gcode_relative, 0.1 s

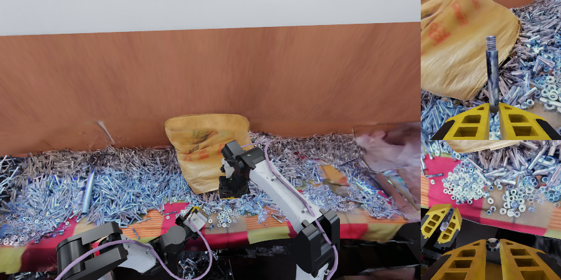R 306 -59 500, -1 30 -95, 22 -93 -29, 13. L 279 40 423, 89 -42 -19, -46 -80 -38, 7. Camera -63 -19 1189, 69 3 -73, 6 -100 1

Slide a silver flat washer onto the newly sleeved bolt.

T1 G91 G1 X-0.1 Y7.0 Z1.4 A0.8 B0.1 C0.5 S0.0
T2 G91 G1 X0.0 Y0.0 Z0.0 A0.0 B0.0 C0.0 S0.0
